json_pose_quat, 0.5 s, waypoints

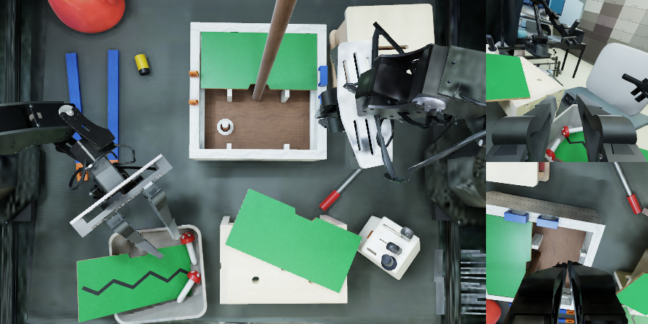R 80 -128 189, 0 17 -99, -98 -17 -3, 0. L -104 99 188, -77 -61 -16, -63 72 28, 24. Camera -2 3 701, 3 -3 -100, 0 -100 3
{"right": {"position": [0.080, -0.128, 0.189], "rotation": [0.064, -0.763, 0.640, 0.056], "gripper": 0.000}, "left": {"position": [-0.104, 0.099, 0.188], "rotation": [0.635, 0.350, -0.677, 0.124], "gripper": 0.024}}

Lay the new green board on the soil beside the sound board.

{"right": {"position": [0.081, -0.131, 0.178], "rotation": [0.046, -0.761, 0.645, 0.051]}, "left": {"position": [-0.084, 0.080, 0.187], "rotation": [0.665, 0.501, -0.552, 0.042]}}
